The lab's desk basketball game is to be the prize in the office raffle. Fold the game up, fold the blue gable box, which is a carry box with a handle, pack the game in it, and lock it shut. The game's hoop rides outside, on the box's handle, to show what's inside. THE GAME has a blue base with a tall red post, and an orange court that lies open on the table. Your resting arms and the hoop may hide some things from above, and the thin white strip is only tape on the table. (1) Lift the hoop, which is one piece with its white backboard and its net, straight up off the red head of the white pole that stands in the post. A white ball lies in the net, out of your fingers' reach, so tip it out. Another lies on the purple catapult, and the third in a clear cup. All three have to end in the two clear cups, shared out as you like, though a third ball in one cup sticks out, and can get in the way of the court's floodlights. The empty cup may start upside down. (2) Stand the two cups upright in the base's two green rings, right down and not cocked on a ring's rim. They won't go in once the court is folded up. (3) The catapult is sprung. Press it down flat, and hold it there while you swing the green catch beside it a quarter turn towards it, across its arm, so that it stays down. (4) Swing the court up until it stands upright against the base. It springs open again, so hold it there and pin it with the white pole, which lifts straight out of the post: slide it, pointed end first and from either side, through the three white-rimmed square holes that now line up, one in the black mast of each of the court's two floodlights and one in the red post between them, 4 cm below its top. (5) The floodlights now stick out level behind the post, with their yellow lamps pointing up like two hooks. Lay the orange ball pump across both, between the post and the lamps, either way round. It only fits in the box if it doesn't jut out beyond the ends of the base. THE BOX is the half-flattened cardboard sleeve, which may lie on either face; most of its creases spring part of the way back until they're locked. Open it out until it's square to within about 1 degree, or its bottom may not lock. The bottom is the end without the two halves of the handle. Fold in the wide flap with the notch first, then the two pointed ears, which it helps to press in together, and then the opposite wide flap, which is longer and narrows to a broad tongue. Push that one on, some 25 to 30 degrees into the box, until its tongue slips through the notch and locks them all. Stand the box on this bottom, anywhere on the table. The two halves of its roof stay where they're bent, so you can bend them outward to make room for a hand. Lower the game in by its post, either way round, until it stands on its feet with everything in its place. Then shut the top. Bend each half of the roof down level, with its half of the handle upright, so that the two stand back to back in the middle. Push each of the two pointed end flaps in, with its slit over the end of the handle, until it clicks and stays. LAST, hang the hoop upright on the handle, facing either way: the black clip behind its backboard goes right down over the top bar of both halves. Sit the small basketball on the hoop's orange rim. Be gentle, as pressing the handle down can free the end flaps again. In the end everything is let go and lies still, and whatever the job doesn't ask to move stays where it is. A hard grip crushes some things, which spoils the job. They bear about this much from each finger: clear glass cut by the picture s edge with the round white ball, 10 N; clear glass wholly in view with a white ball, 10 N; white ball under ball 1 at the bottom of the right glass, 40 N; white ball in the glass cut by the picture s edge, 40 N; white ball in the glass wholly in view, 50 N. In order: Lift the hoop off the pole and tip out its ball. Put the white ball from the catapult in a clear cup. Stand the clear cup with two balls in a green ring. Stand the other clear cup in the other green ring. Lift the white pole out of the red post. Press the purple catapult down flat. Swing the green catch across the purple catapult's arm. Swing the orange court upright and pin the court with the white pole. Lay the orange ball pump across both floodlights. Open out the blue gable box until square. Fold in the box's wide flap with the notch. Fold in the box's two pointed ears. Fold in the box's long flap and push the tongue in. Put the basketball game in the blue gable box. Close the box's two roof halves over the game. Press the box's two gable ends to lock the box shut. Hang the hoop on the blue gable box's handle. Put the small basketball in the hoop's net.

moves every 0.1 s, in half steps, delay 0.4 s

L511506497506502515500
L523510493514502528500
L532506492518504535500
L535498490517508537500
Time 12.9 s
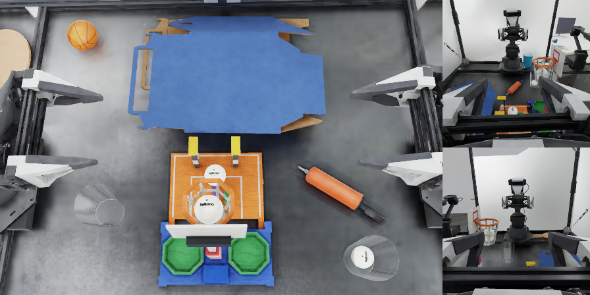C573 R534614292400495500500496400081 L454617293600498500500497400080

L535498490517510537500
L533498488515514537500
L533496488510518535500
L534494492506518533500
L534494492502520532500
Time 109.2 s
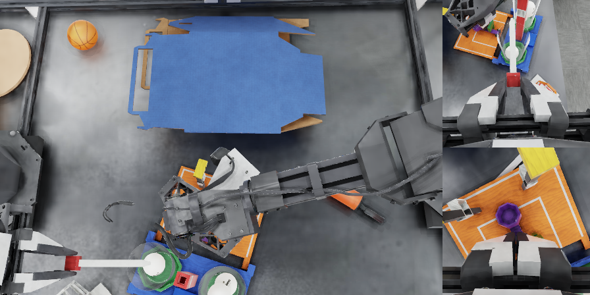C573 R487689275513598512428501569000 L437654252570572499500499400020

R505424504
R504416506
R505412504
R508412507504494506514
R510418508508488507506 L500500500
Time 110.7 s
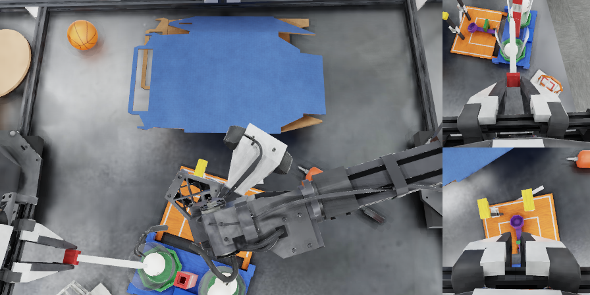C573 R493660279497595532412483543010 L435656255570571490486500401020

R519490506523458506505 L495504496
R519490506523456506500 L497504497
R518490508523458506505 L496504499
R519492506524458504500 L499504497
R517492506524458504506
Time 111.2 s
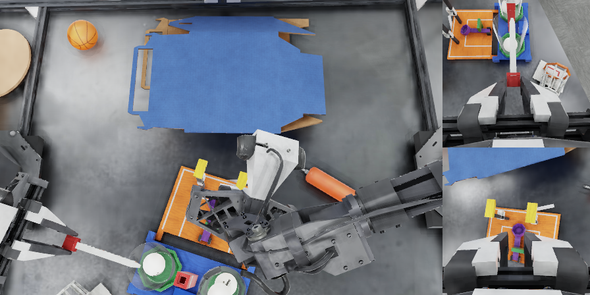C573 R496659280480587544404473509019 L434659260568570478470500405020

R517492506524456504500
R517492506524456504505
R519494506524458504500
R517496506525458502505
R518496502523456501500
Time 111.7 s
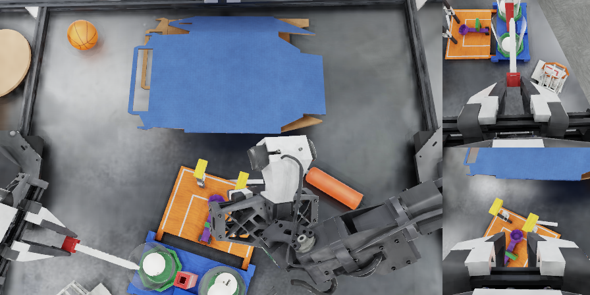C573 R499657282464580548407471479026 L433659260567570478469499405020

R520498504523456501506
R520498504523456501500
R520498504525456502506
R520500502525456502500
R520502502525458500506
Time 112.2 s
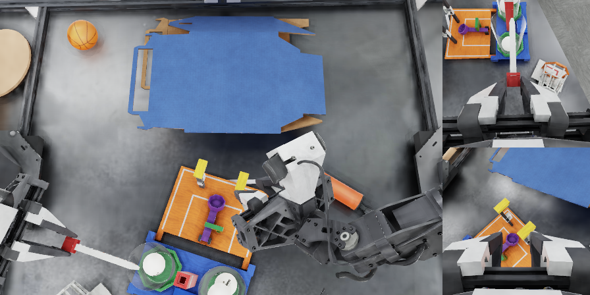C573 R503656283446571545421476444034 L433660260567571478469499405020

R520502504523458499500
R519504506523460499506
R519508506523460499500
R517518514523466499505
R513524513521468499500
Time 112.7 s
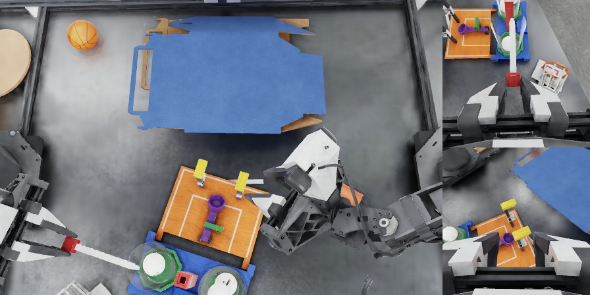C573 R506654283432564536443486419043 L433660260567571478469499405020

R504532512513480498500
R501534511507490498500
R499536508505496497500
R499538508506498496500
R499536508504498495500
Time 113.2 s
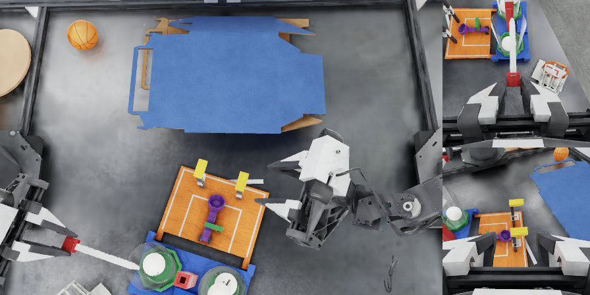C573 R508655284423559526466497406049 L433660260567571478469499405020

R501536509504500495500
R501536511504500495500
R502532507504500495500
R505528510504500495500
R506524508504500495500
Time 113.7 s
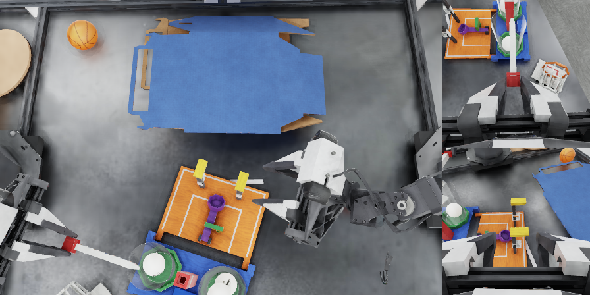C573 R507658284422557524468497405049 L433660260567571478469499405020

R506522508504502495500
R506522508502502494500
R506520506
R505516504
R505510504
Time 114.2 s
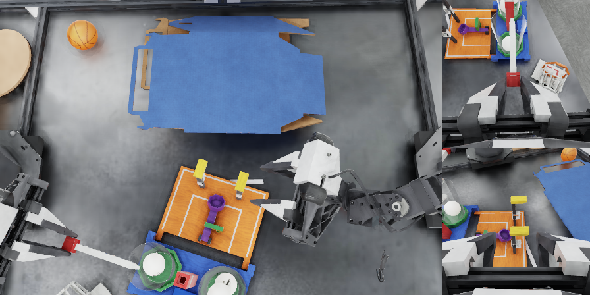C573 R506660285422557524469498405049 L433660260567571478469499405020

R503506503
hold
hold
hold
hold
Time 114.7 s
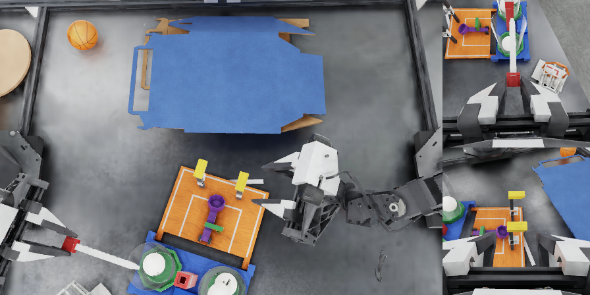C573 R507662285423559525468499405049 L433660260567571478469499405020

hold
R488508504
R479514506
R477512505
R476506503
R477502501501498503500
R477502501
R479500501
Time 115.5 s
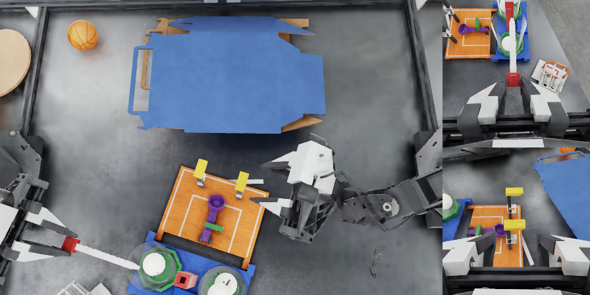C573 R506665287424560526468500405049 L433660260567571478469499405020

R482498498
R484498499
R481498500
R483498501
R485494499499498502494
